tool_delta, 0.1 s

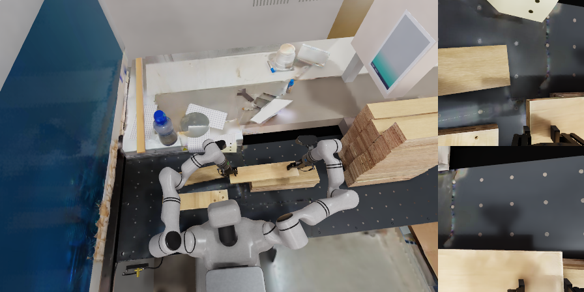R 381 1137 489, -20 97 12, 97 18 13, 52. L 43 1139 453, 28 96 2, 95 -28 11, 33. Camera 1288, -2 87 49, 100 2 0

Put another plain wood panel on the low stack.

R490527492502500501497 L494543509497501501498
